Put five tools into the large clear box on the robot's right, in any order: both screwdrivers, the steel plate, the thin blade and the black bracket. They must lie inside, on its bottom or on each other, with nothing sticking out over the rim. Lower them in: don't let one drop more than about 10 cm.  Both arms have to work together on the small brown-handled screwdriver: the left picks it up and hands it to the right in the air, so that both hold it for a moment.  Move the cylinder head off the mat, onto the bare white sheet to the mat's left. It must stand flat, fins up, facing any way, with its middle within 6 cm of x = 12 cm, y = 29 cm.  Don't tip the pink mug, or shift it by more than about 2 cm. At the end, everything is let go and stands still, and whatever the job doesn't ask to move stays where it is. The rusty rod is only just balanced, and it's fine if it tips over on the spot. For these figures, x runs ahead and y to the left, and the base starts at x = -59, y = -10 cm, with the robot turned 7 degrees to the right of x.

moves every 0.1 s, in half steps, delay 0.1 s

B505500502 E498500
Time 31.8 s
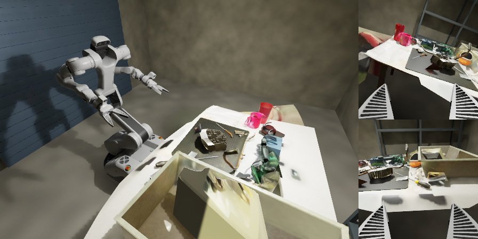C534 R399682507579535449446500416119e274641612 L469680615579534449458468415119e323642692 E500530

B510501504
B515501506
B518501507
B520502508
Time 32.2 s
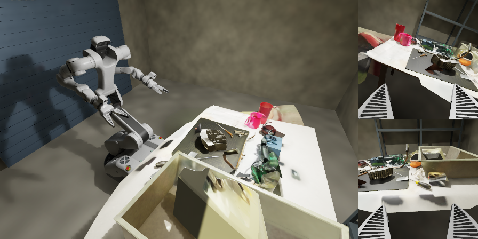C534 R402682506579535450446500416119e275641610 L470680615579534449459468415119e324642690 E500530

B521502508
B521503507
B521503507
B521503507
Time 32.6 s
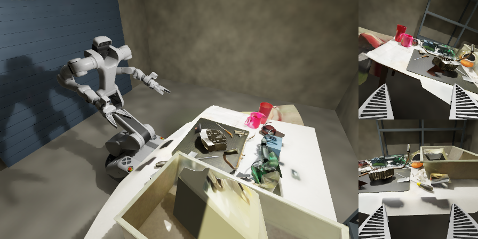C534 R407682504580535451448500415119e279641606 L474680614580534450460468414119e326642687 E500530

B521503508
B521503508
B521503508
B521503507
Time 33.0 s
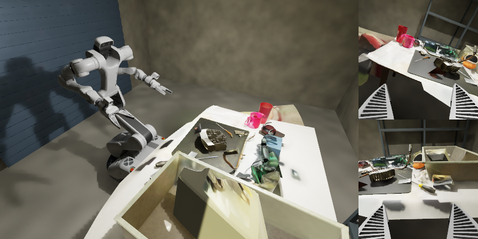C534 R413682502581535452449500414119e283641602 L478680613581534452462468414119e329642684 E500530

B521503507
B521503507
B521503508
B521503508
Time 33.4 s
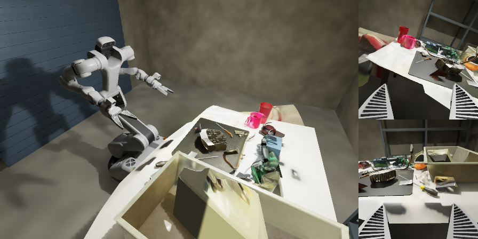C534 R418682500581535453450500413119e287641598 L482680612581534453463468413119e332642681 E500530

B521504508
B521504507
B521504507
B521503507
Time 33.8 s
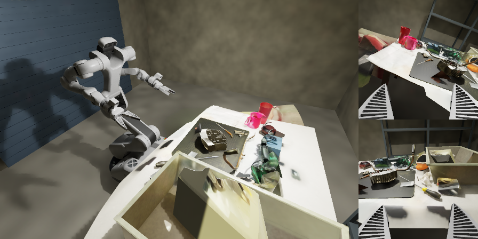C534 R424682498582535455451500413119e291641595 L486680611582534454464468412119e335642677 E500530

B521503508
B521503508
B521503508
B521503507
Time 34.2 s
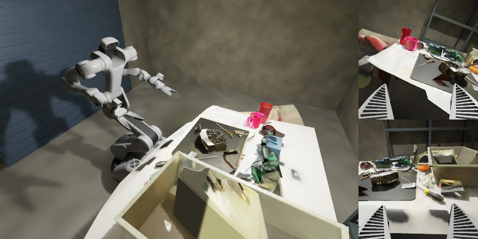C534 R430682497583535456453500412119e296641591 L490680610583534455466468412119e338642675 E500530

B521503507
B521503507
B521503507
B521503507
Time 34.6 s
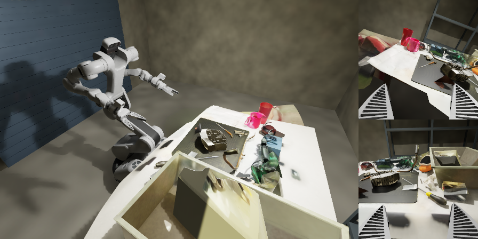C534 R436682495583535457454500411119e300641588 L494680610584534457467468411119e341642672 E500530

B521503508
B521503508
B521503508
B521503507
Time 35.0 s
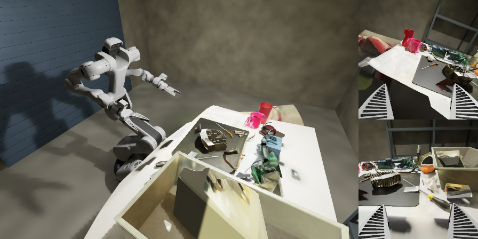C534 R441682494584535459456500410119e304641584 L498680609584534458468468411119e344642669 E500530

B521503507
B521503507
B521504508
B521504508
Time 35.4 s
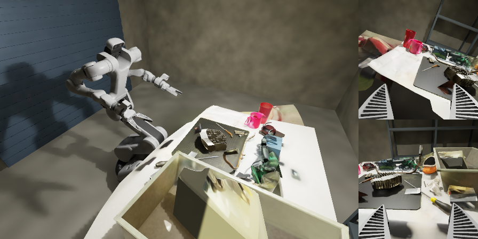C534 R447682492585535460457500410119e309641581 L502680608585534459470468410119e347642666 E500530

B521504508
B521503507
B521503507
B521503507
